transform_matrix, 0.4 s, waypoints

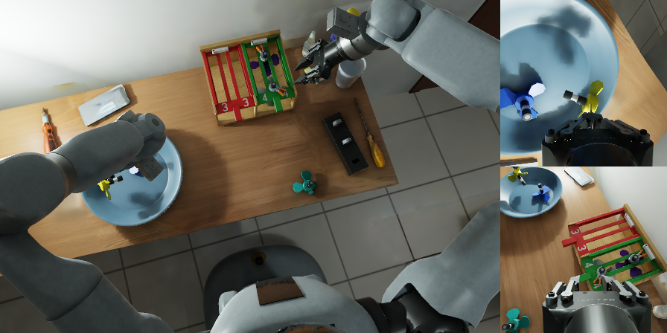R 563 -166 267, 15 48 -86, 95 -30 0, 36. L 435 388 116, -3 57 -82, -64 62 45, 3. Camera 160 34 1109, 22 -4 -97, -19 -98 0
right matrix: 0.259 0.954 0.150 0.563 0.825 -0.299 0.480 -0.166 0.503 -0.001 -0.864 0.267; gripper: 0.036
left matrix: -0.765 -0.644 -0.033 0.435 -0.545 0.619 0.565 0.388 -0.344 0.450 -0.824 0.116; gripper: 0.003

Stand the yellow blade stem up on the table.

right matrix: 0.259 0.954 0.152 0.563 0.824 -0.300 0.480 -0.166 0.504 0.001 -0.864 0.267
left matrix: -0.718 -0.694 0.060 0.417 -0.661 0.706 0.255 0.334 -0.220 0.143 -0.965 0.173; gripper: 0.000
